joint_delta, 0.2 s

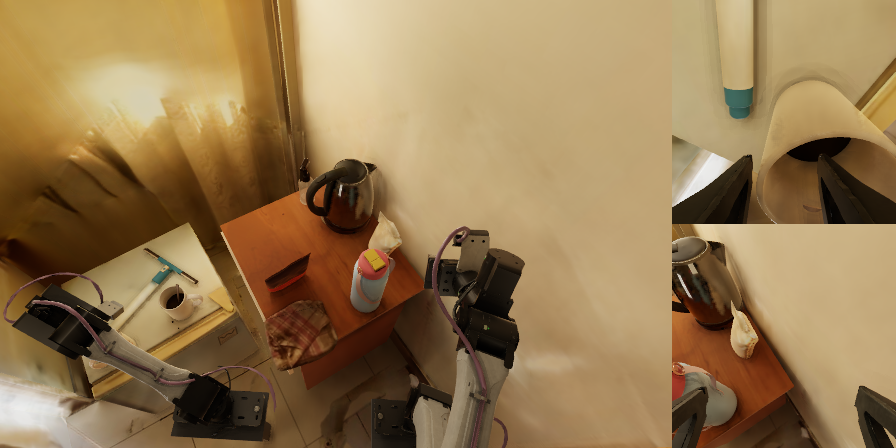R joints -18 50 59 -45 -17 -10, 273 -267 309, 82 3 -57, 2 -100 -2, 90. L joints 68 148 97 -37 2 90, 177 645 -106, 5 1 -100, -37 -93 -3, 41. Camera -96 -27 1000, 54 1 -84, 5 -100 2

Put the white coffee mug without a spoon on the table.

L500514517517476492499
